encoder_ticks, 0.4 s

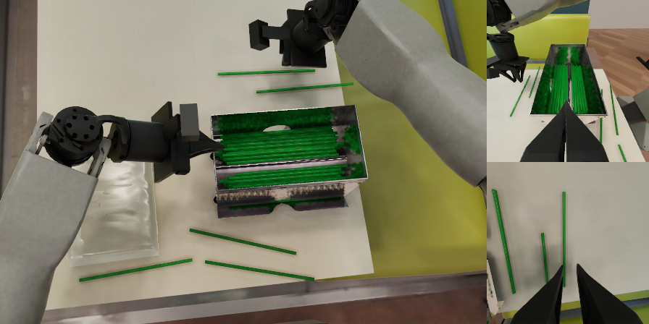R joints -49 -19 58 54 18 -22 62, 725 -71 53, 13 26 -96, 99 -3 13, 21. L joints 14 35 -26 -95 10 12 69, 518 81 171, 0 -88 -48, -100 1 -1, 0. Camera 305 96 844, 27 -8 -96, -10 -99 5
1495,1828,2713,2660,2252,1798,2756,21,2204,2448,1750,969,2161,2184,2837,0

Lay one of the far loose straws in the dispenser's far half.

1500,1839,2714,2637,2252,1808,2743,21,2202,2447,1745,973,2154,2198,2830,0
